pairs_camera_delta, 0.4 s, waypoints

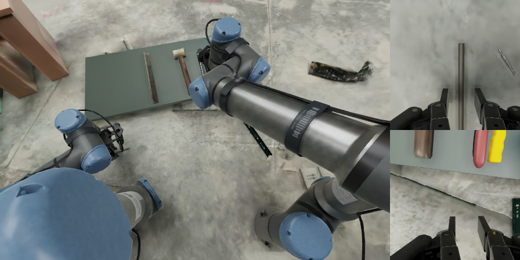R 79 -161 742, -2 35 94, 92 -35 15, 28. L -362 101 764, 0 42 91, 38 84 -38, 32. Camera 754, 0 -41 -91

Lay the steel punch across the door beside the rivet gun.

R: position x=+143 y=+76 z=-20 rotation rx=-3.0 ry=-0.3 rz=-3.2 | L: position x=+0 y=+0 z=+0 grip=-1
